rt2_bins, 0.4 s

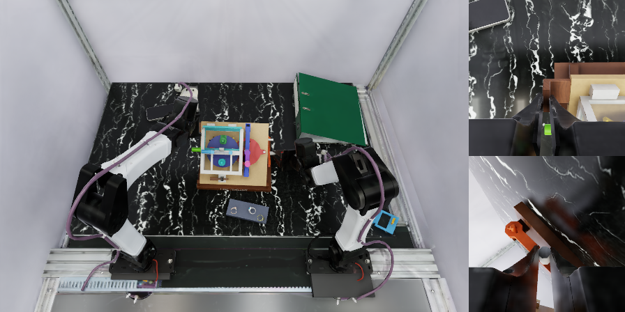R 389 -140 32, 72 26 -64, -66 -1 -75, 13. L 419 163 166, 79 -3 -61, -4 -100 0, 8. Camera -178 10 968, 51 1 -86, 0 -100 -1

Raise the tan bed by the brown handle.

0 128 128 128 128 128 128 255 122 128 134 128 118 128 255
